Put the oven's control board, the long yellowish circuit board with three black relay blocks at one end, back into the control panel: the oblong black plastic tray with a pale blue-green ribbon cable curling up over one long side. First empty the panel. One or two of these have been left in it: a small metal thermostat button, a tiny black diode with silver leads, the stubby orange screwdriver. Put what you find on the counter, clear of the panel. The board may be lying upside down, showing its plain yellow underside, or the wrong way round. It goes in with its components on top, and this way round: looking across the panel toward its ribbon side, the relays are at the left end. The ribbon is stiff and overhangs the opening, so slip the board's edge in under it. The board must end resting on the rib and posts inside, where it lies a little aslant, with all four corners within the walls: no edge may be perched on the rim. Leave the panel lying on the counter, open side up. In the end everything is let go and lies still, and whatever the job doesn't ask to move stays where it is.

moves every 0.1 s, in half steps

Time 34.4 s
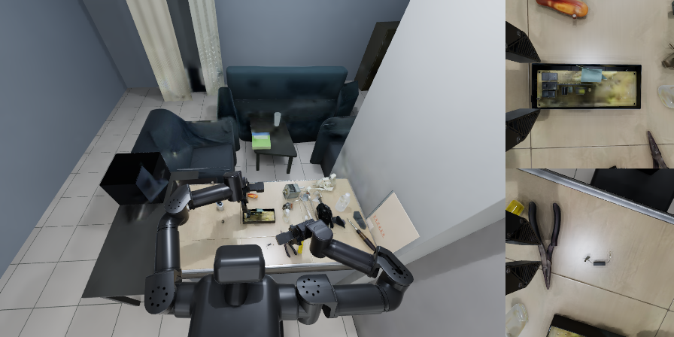C551 R545779357485597517466479592019e615698288 L488771403515599498502498400056e420691354

hold
hold
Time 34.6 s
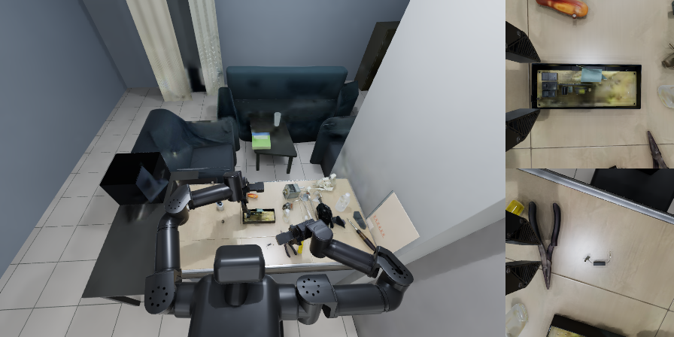C551 R545779357485597517466479592019e615698288 L488771402515599498502498400056e420691354

hold
hold
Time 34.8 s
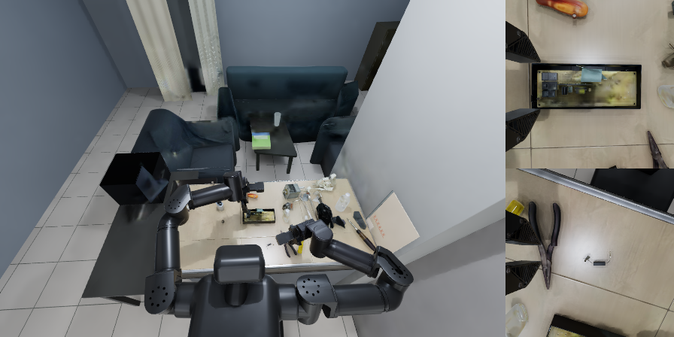C551 R545779357485597517466479592019e615698288 L488771402515599498502498400056e420691354

done
